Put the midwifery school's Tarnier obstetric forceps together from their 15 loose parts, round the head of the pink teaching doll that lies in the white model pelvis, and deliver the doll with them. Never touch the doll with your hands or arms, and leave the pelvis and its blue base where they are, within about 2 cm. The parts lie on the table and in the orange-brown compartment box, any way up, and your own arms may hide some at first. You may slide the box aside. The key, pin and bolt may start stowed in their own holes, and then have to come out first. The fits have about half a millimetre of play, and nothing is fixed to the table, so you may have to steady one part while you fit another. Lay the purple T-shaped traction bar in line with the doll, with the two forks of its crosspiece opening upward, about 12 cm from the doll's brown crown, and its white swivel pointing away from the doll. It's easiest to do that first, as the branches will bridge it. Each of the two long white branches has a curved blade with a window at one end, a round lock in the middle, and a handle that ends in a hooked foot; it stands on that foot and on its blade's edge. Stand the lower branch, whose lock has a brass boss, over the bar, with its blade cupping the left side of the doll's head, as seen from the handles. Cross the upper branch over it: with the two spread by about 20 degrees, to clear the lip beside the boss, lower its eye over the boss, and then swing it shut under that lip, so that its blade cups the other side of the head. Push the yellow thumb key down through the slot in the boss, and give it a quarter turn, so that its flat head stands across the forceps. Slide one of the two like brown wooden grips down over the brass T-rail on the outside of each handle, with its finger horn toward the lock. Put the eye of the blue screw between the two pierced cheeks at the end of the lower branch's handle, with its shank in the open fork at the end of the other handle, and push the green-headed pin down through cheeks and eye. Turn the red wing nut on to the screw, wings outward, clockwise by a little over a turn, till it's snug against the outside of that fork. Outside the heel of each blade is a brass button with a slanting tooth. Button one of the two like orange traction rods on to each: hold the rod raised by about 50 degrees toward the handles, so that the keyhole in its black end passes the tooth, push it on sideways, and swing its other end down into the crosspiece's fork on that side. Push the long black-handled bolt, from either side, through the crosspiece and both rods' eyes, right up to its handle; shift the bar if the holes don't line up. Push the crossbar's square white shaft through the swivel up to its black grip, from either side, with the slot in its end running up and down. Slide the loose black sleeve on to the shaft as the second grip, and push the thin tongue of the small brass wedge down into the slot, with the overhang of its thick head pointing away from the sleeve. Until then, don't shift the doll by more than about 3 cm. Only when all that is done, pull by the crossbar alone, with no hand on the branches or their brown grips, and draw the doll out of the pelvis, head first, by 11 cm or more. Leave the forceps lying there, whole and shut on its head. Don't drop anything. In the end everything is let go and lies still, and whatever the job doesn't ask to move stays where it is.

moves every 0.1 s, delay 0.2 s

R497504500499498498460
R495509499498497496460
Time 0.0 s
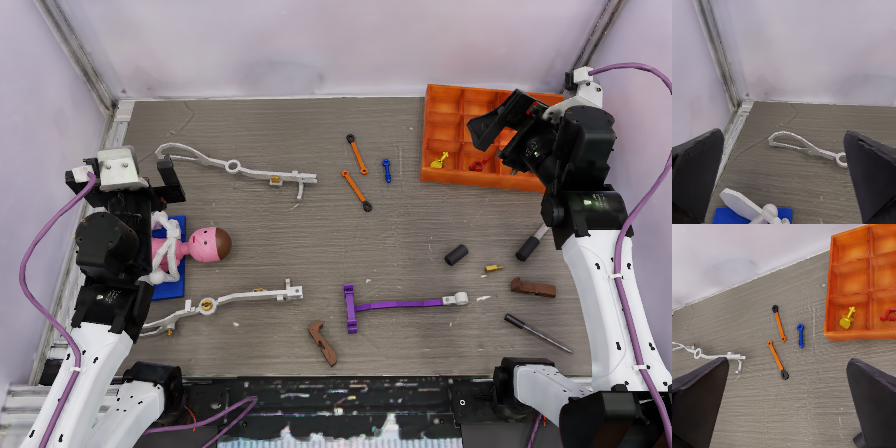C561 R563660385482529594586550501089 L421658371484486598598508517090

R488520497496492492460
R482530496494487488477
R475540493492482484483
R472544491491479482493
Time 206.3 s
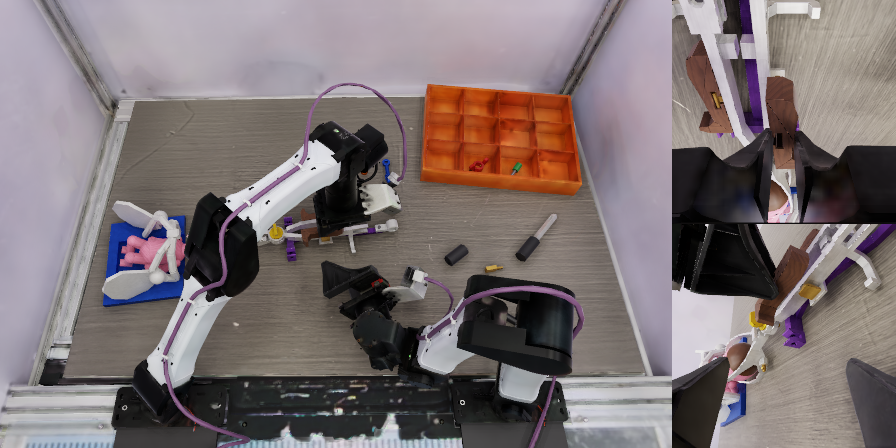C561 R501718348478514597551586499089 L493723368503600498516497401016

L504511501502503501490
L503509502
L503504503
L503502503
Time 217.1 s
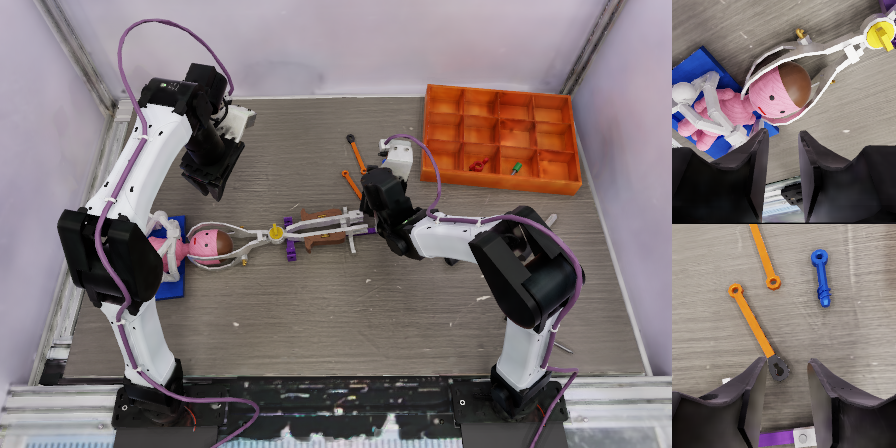C561 R520725398495547588599511500032 L442698377505598518591503459023

R523521524494493489500 L480490494502487499500
R513515514496494492500 L479489492503485498500
R502508505498494496500 L479490491503485498500
R498504503499496498500 L477490491502484498500
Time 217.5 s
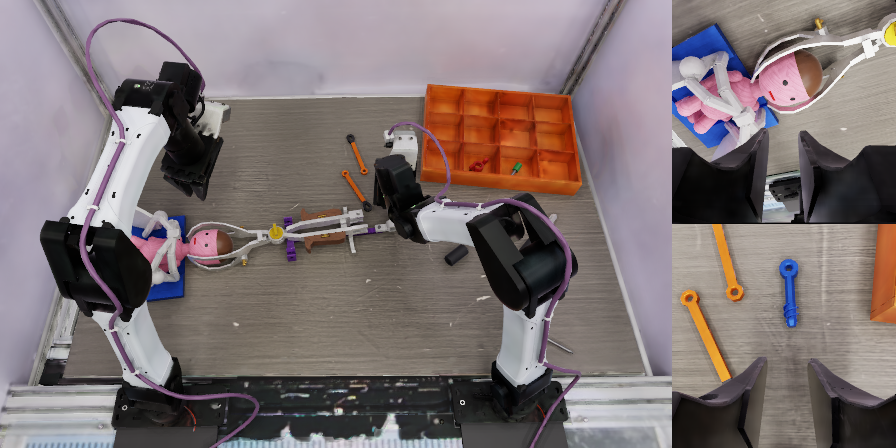C561 R528730405497552585600501503032 L435695376504598520596502472023

R497504503499497499500 L483491495503488499500
R498503503 L487493496502490499500
R498503504 L490495495502491499500
R498503503 L488496494501491499500
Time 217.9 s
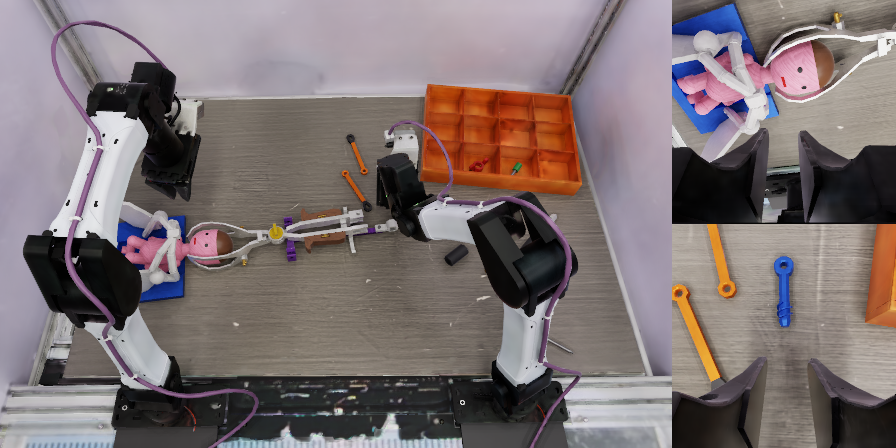C561 R528731405495553585600500505032 L429692374503597523599500485023

R498503502 L488495494502491499500
L490495496502492500500
L491496496502493500500
R500498501 L491496497502493500500
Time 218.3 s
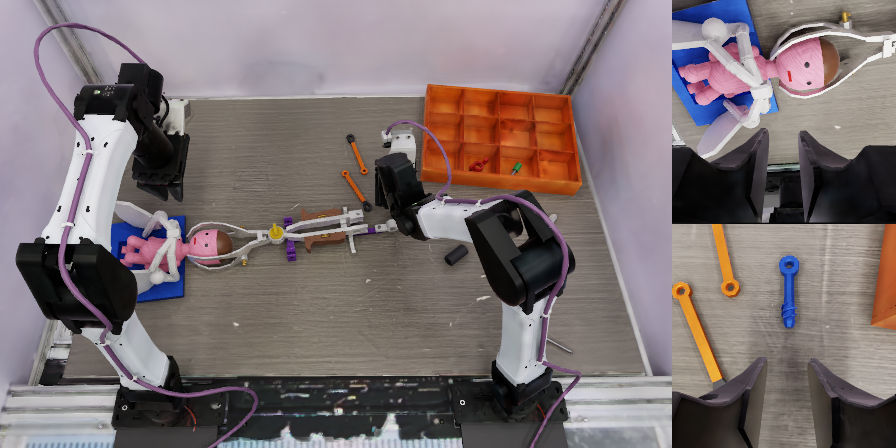C561 R527732405494554584600499507032 L426691372502597524600500492023

R500498501 L490497497501493500500
L493498498501495500500
L496499499501497500500
L498499500
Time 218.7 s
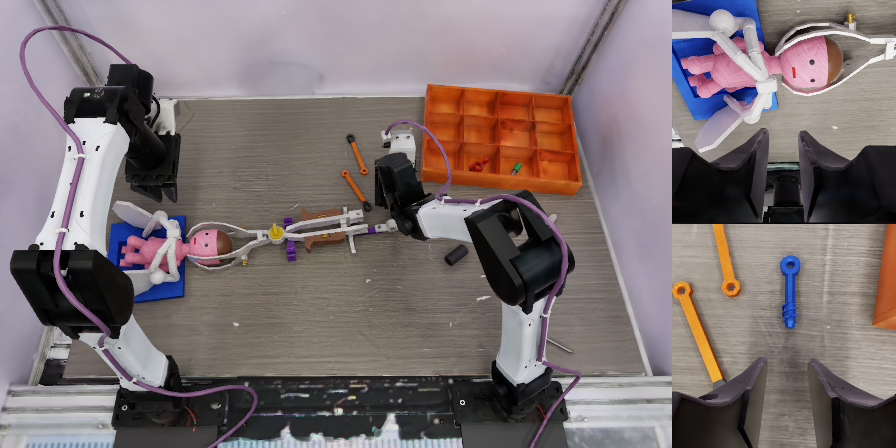C561 R527732405494554584600499507032 L424690371501597525600499499023

L498500500
L498500500
L498500500
L498499501
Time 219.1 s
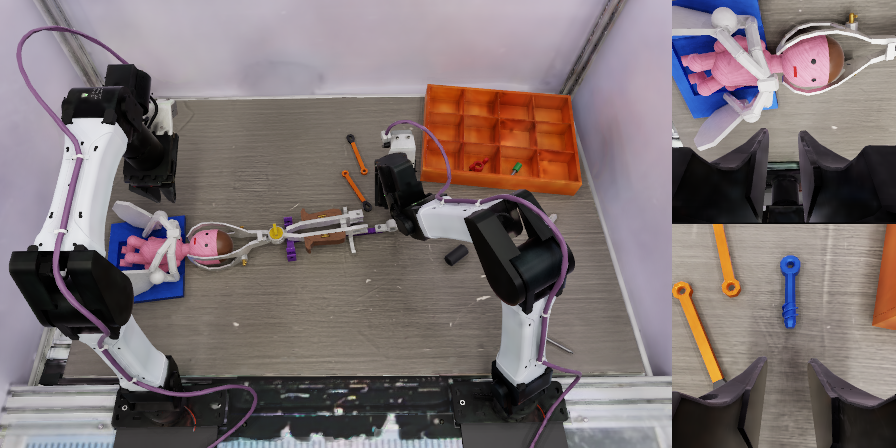C561 R527732405494554584600499507032 L424690371501597525600499499023

L498499502
L499499502
L499500502
L499500502
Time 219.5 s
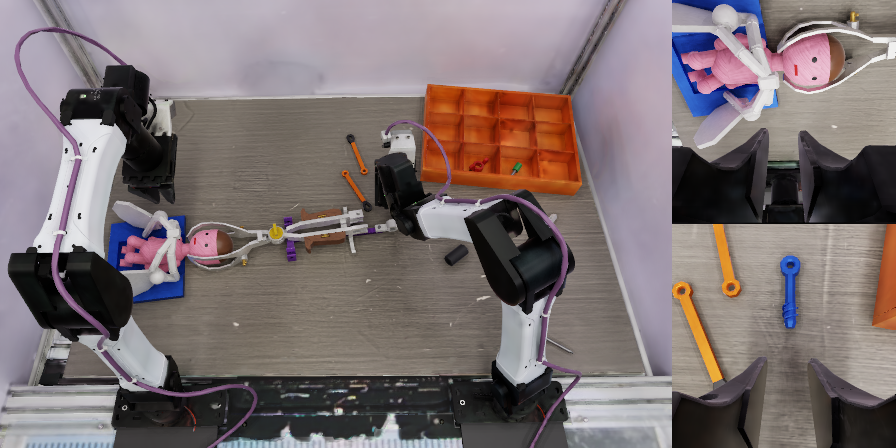C561 R527732405494554584600499507032 L424690371501597525600499500023

L499500502
L499500502
hold
hold
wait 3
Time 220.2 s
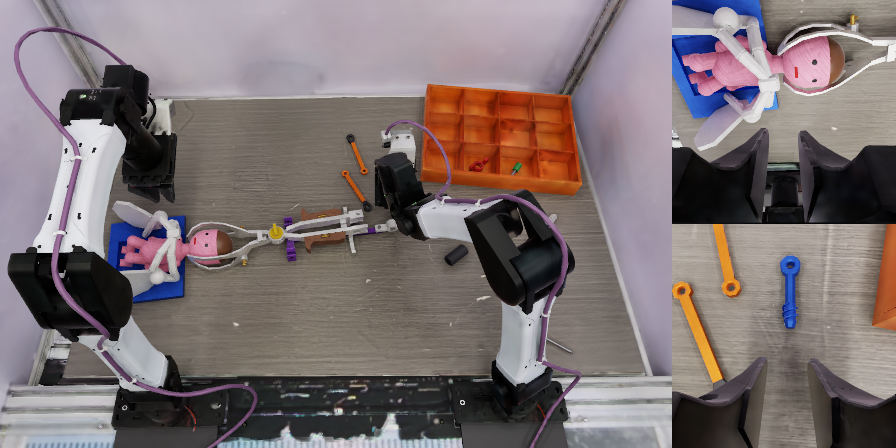C561 R527732405494554584600499507032 L424690371501597526600499500023

R501504508
R501507513
R501510516500501499500
R502514514
R502515510
R502513509
R502511509
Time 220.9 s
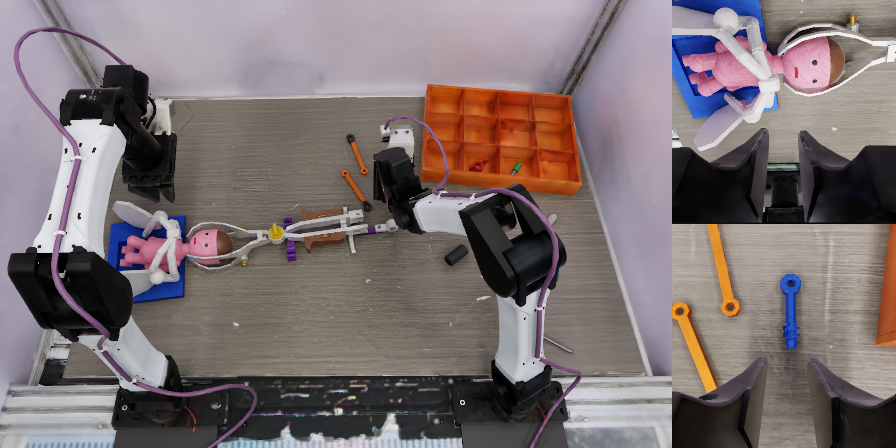C561 R526733410495553585600500506032 L424690371501597526600499500023

R502510507
R501509506
R501510506
R501510506
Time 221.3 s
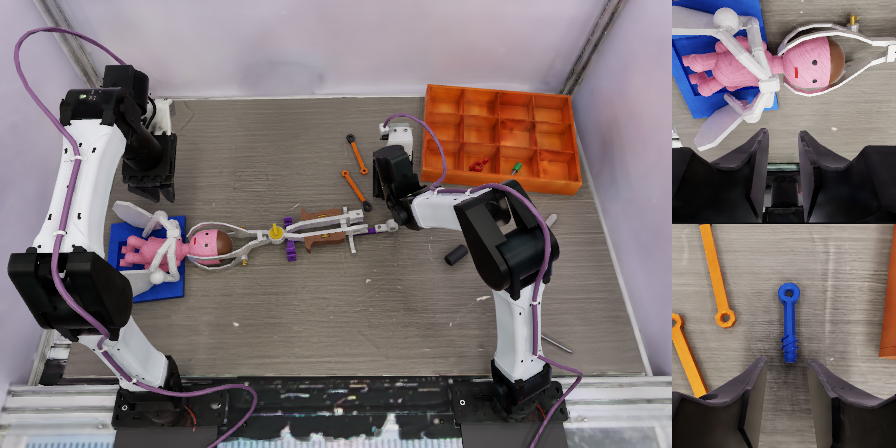C561 R526735413496553585600499505032 L424690371501597526600499500023

R501510504
R502509502
R501507500
R501506500
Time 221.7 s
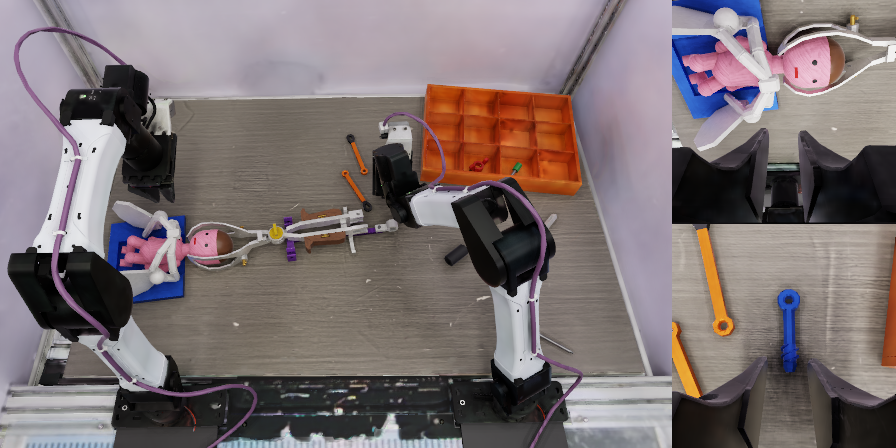C561 R526736414496553585600499505032 L424690371501597526600499500023

R501507500
R501507500
R501506500
R501504500
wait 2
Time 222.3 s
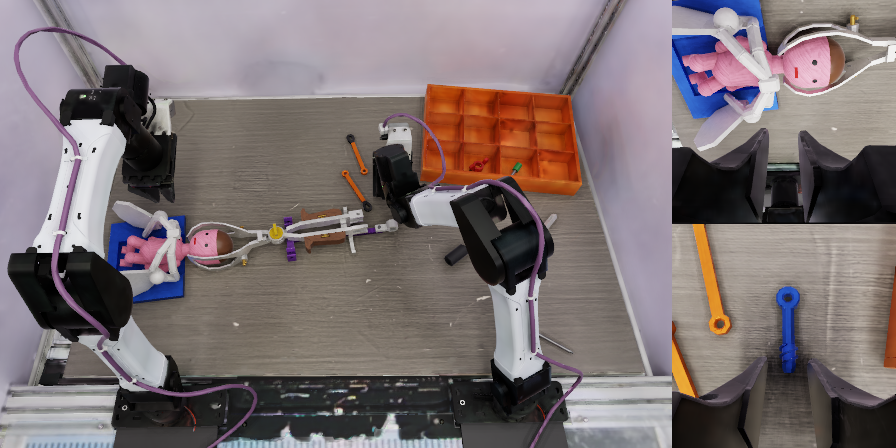C561 R527737414495554584600499506032 L424690371501597526600499500023

R500500500500500500468
R500500500500500500468
R500500500500500500480
R500500500500500500491
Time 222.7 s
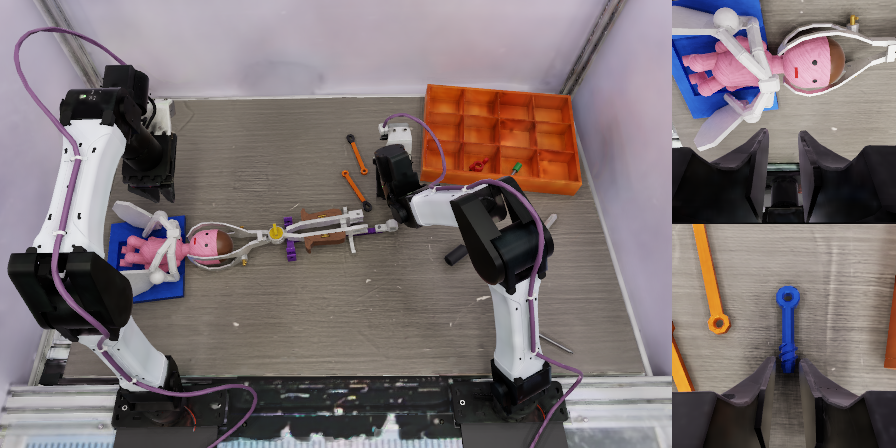C561 R527737414495554584600499507010 L424690371501597526600499500023

R500500500500500500491
R500500500500500500491
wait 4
R500500500500500500523
R500500500500500500523
R500500500500500500521
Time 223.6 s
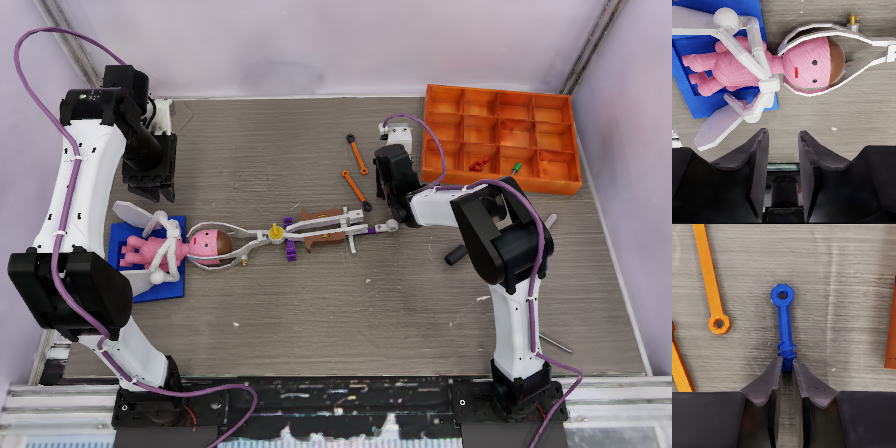C561 R526737414495554584600499507010 L424690371501597526600499500023

hold
hold
hold
hold
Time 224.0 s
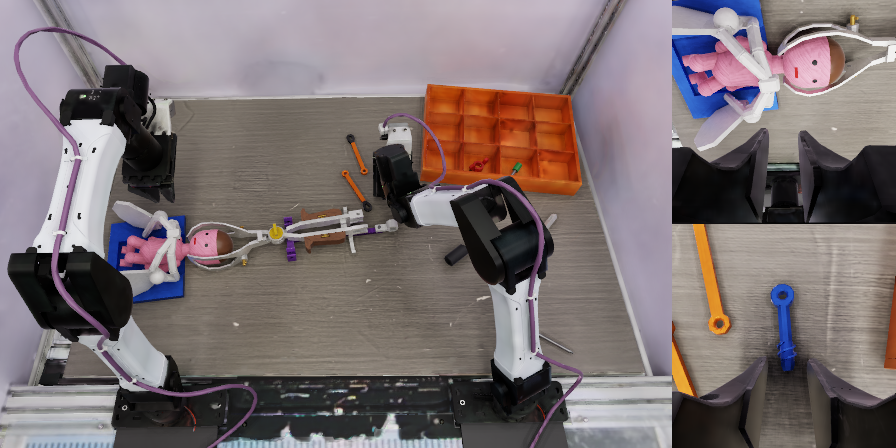C561 R526737414495554584600499507031 L424690371501597526600499500023

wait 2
R500493495
R500485490
R501480484
R501474478
R502472473
R502474470
R501485474
R501494479
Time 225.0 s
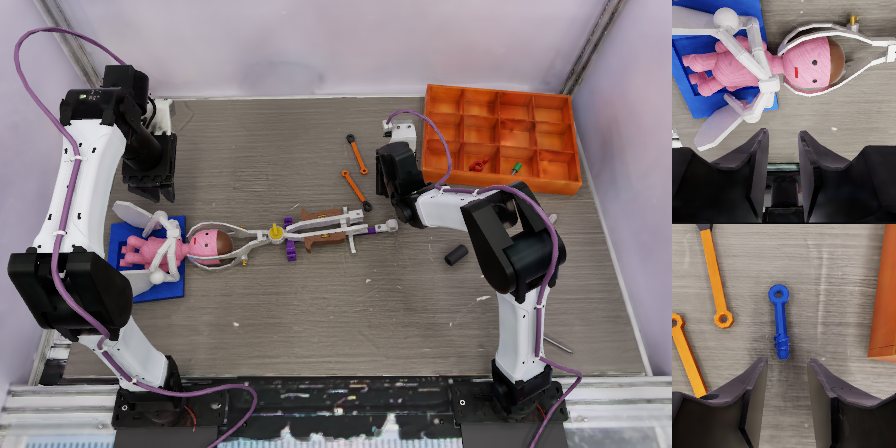C561 R528731412495552585600499507031 L424690371501597526600499500023

R501500485
R502502487497502499500
R502501487
R501501488
